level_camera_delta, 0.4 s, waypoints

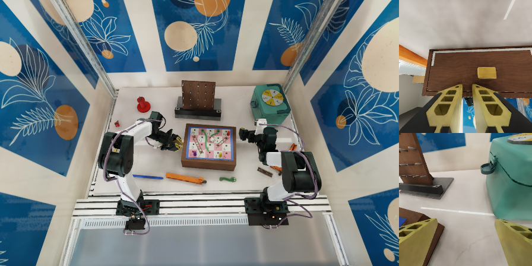R 270 883 532, -22 42 88, 98 13 17, 93. L -107 888 432, 76 64 -11, 14 0 99, 15. Camera 973, -1 87 50, 100 1 0

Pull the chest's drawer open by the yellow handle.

R500500500 L480485522501496506528
